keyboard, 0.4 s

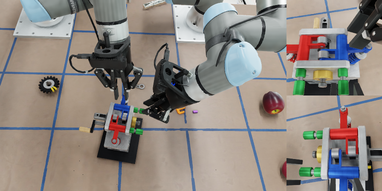R -26 585 334, 10 89 -44, -98 16 12, 24. L 51 595 301, -55 83 8, 16 1 99, 23. Camera 799, 6 87 50, 100 -6 0

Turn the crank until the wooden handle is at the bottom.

R> a73 f24 s24 k7 q26 l2 z7 L> d24 f10 w24 k2 e23
